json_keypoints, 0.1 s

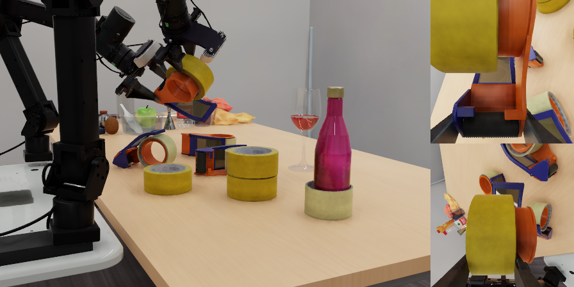R 297 -8 269, 39 58 -72, -68 -35 -65, 43. L 281 102 200, 71 -36 -61, -71 -34 -62, 60. Camera -103 -1048 288, 41 89 -18, 91 -42 0
{"right": {"points": [249.9, -76.7, 355.0, 318.2, 3.4, 289.2, 275.0, -18.6, 248.2]}, "left": {"points": [196.5, 144.9, 273.4, 253.1, 87.9, 175.6, 309.7, 115.2, 225.2]}}

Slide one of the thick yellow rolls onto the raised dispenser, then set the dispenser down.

{"right": {"points": [245.0, -77.5, 350.5, 296.8, -7.1, 267.6, 282.9, -14.4, 255.2]}, "left": {"points": [197.4, 144.7, 274.0, 270.4, 95.9, 189.9, 297.4, 110.0, 214.2]}}
